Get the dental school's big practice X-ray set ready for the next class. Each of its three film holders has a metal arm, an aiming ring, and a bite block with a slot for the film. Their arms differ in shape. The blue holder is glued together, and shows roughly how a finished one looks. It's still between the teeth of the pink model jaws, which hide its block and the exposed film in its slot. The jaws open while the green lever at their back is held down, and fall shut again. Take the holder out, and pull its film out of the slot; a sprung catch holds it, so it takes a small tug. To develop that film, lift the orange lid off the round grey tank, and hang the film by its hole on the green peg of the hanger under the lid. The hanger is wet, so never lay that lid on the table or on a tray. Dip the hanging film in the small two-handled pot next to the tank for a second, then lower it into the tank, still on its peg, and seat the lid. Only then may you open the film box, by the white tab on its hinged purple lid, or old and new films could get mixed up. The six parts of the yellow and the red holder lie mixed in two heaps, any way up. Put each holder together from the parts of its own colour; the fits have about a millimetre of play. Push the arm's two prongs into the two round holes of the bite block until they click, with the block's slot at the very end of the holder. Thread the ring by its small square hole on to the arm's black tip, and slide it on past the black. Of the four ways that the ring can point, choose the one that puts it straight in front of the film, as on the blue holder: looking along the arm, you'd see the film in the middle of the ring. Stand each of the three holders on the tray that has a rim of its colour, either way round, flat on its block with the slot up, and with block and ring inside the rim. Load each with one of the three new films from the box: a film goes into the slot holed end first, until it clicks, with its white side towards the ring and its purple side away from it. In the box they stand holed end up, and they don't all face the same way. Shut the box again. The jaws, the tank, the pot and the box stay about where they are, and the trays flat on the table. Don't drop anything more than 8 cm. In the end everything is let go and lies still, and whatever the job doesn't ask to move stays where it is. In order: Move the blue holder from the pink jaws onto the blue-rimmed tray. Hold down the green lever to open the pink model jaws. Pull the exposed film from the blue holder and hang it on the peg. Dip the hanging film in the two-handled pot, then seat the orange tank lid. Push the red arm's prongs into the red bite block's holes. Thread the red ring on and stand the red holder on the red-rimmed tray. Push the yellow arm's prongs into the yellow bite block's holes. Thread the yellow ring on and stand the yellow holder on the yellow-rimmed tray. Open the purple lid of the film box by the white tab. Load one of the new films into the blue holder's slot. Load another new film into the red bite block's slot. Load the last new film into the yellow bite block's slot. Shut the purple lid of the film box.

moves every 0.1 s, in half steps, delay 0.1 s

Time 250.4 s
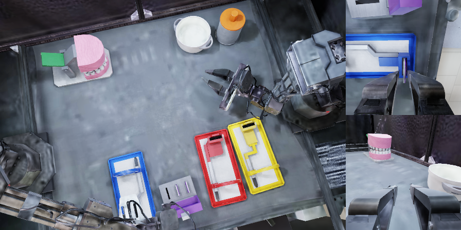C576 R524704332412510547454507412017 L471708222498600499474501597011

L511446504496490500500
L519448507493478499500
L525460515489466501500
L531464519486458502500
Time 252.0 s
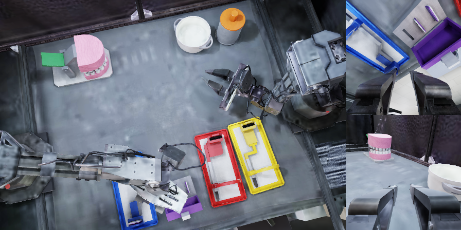C576 R524704332412510547454507412017 L487694235498595469408510537021

L536494521485456505500
L534496522485454505500
L534500522485456505500
L534504522485456505500
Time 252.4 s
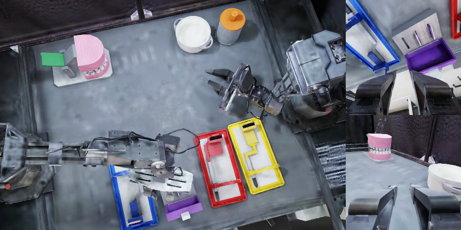C576 R524704332412510547454507412017 L492694239504592462401509510021

L533510520485456507500
L532516521485456507500
L526522519487460506500
L519528513489466505500
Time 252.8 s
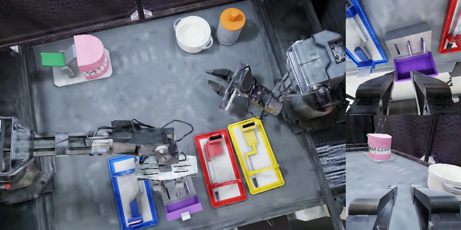C576 R524704332412510547454507412017 L499696243512589457401506484021

L513530509490472507500
L506520504494482505500
L503518501495488504500
L500518500496492502500
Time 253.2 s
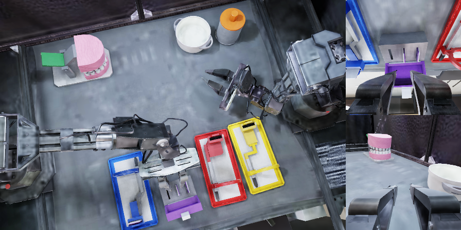C576 R524704332412510547454507412017 L501700244516588456404503472021

L497520499496494502500
L497520499497494503500
L499520498497494503500
L500520500497494503500
